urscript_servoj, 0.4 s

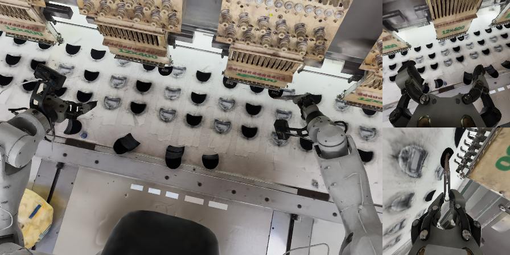R joints -7 -40 -8 -64 -112 -13 -9, 655 -315 74, 73 30 -61, 44 48 76, 13. L joints 80 -51 -111 -125 36 -4 -73, 464 346 265, 80 -22 -56, -27 -96 -1, 120. Camera 180 -44 1194, 26 6 -96, 21 -98 0
servoj([-0.1214, -0.7021, -0.1401, -1.1233, -1.9549, -0.2321, -0.1505]) # right
rq_move(228) # right
servoj([1.4032, -0.8862, -1.9305, -2.1754, 0.6312, -0.0669, -1.2821]) # left
rq_move(0) # left

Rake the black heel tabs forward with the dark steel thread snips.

servoj([-0.1271, -0.7395, -0.1428, -1.0658, -1.9583, -0.2219, -0.1670]) # right
rq_move(255) # right
